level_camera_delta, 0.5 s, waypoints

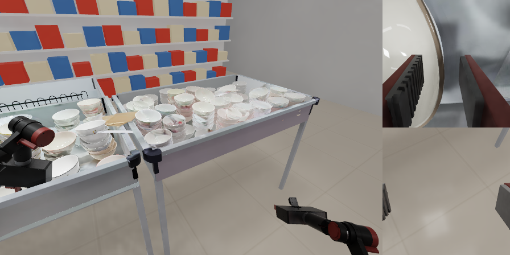R 408 697 514, 1 67 75, 100 1 -3, 70. L -576 522 428, -34 94 -6, 92 34 17, 24. Base. Camera 582, 0 50 87, 100 0 0

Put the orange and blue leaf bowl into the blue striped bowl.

R500500500 L498499500500499501476 B500500500
